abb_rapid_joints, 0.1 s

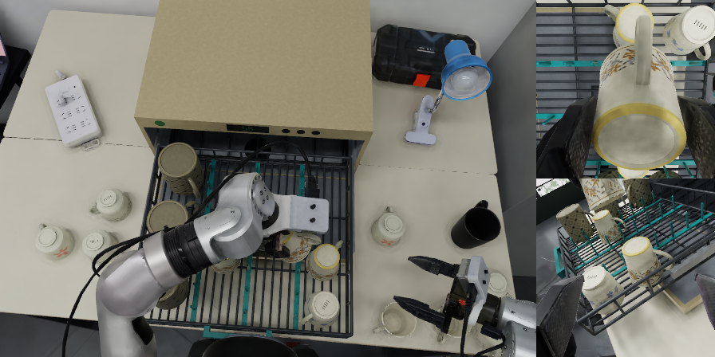R joints 15 -84 -29 7 74 23 83, 230 -240 227, 35 91 -22, 85 -41 -33, 80. L joints -137 33 -89 22 -61 61 -73, 278 -34 266, -2 -36 -93, -100 1 2, 56. Camera 78 -20 958, 40 3 -92, 7 -100 0
T_ROB_R: MoveAbsJ [15.2,-83.7,-29.1,6.8,73.8,22.9,83.2], vmax, fine, tool0;
T_ROB_R: g_MoveTo 79.8;
T_ROB_L: MoveAbsJ [-136.7,33.5,-88.8,22.1,-61.2,61.0,-72.8], vmax, fine, tool0;
T_ROB_L: g_MoveTo 55.6;

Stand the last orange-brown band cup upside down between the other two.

T_ROB_R: MoveAbsJ [24.7,-81.8,-37.4,3.4,62.8,19.6,82.6], vmax, fine, tool0;
T_ROB_R: g_MoveTo 80.8;
T_ROB_L: MoveAbsJ [-136.2,26.5,-94.2,19.5,-59.6,67.7,-69.6], vmax, fine, tool0;
T_ROB_L: g_MoveTo 39.0;
